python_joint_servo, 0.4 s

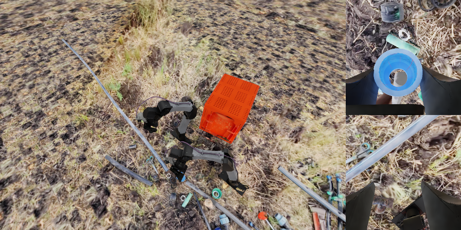R joints -23 75 99 -80 10 14, 230 -390 304, 44 -38 -81, -64 -77 2, 68. L joints -57 114 105 -67 -30 17, 294 -12 157, 53 10 -84, -79 -30 -54, 52. Camera 557 176 1324, -42 -42 -81, -71 70 0
right.servo_j([-0.393, 1.312, 1.723, -1.392, 0.182, 0.237])
right.gripper.move(0.068)
left.servo_j([-0.998, 1.989, 1.831, -1.175, -0.526, 0.303])
left.gripper.move(0.052)

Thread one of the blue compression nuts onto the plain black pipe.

left.servo_j([-0.984, 1.958, 1.783, -1.154, -0.516, 0.276])
left.gripper.move(0.011)
